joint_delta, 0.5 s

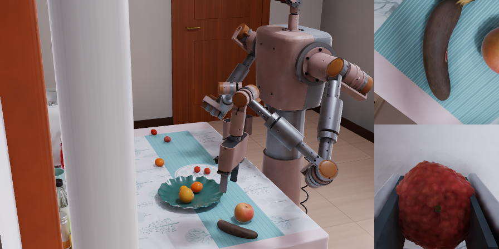R joints 130 -97 -145 -103 36 127 -31, 198 -53 58, 0 0 -100, 96 26 0, 23. L joints -121 -57 118 -120 -52 119 -2, 442 422 178, 7 -7 -99, -72 -70 0, 78. Camera 989 1665 878, -29 -89 -35, -95 31 0

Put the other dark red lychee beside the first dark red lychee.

R526562573451549548461495 L500500500500500500500499
